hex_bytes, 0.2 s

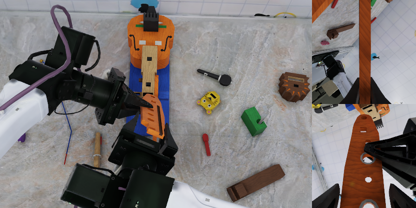R 3 576 261, 19 30 93, -92 -29 28, 56. L -6 613 315, 89 45 -6, 38 -65 66, 9. Camera 841, 2 88 47, 100 -2 0

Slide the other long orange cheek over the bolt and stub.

85887B6D97AC8CC89065381880A7F580D7F97F5FFF
